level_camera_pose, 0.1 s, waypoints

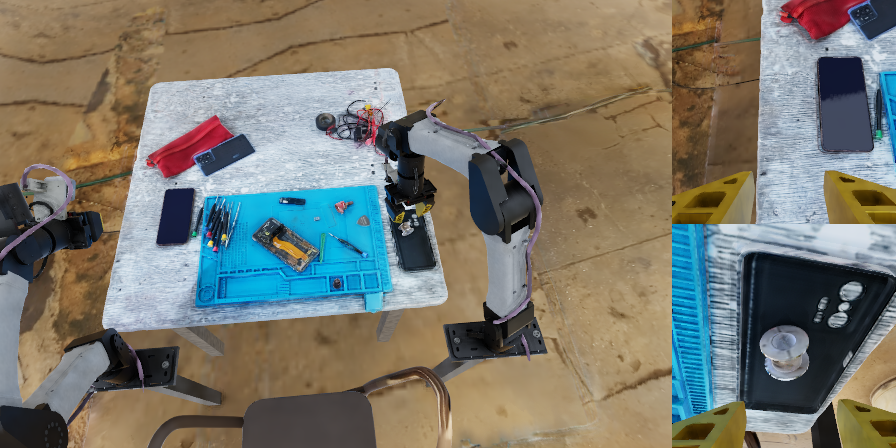R 170 822 477, 10 96 -27, 94 0 33, 46. L -510 680 383, -5 72 69, 100 0 8, 35. Camera 896, -1 88 48, 100 1 0
R543706369510596473594500533046 L372670346495572569600500508035

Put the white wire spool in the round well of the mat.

R542708370510596474594499533045 L373670346495572569600500508035
